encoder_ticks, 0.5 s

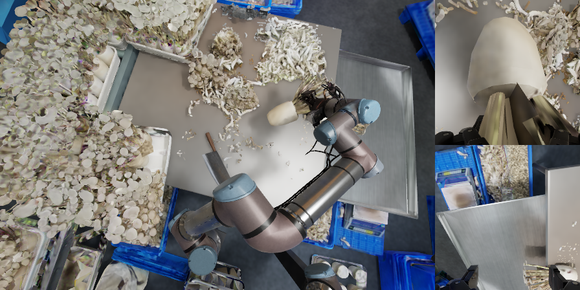R joints 45 -128 110 -94 -70 -41, 370 -358 428, 49 -1 -87, 0 100 -1, 87. L joints 59 -51 59 -100 -59 6, 795 142 215, 30 42 -86, 50 69 51, 68. Camera 334 371 1026, 16 8 -98, 38 -92 -1
2562,595,3294,984,1249,1584,87,2718,1468,2719,908,1379,2117,68

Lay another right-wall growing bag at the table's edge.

2562,595,3294,984,1249,1584,87,2620,1631,2509,983,1283,2351,29
